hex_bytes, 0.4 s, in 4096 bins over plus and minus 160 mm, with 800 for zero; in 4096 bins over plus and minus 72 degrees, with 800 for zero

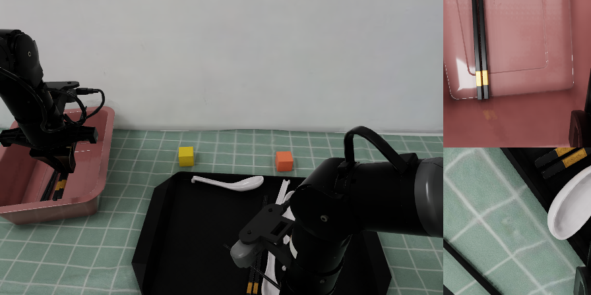R 108 457 196, 2 100 -1, 67 -1 74, 4. L -279 395 410, -3 99 13, 100 2 7, 11. Camera 529, -1 66 75, 100 1 0

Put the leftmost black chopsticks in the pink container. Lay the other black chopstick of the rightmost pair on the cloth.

80569F80A7FA8026CEFFF91F5D58E98088007E8FFF
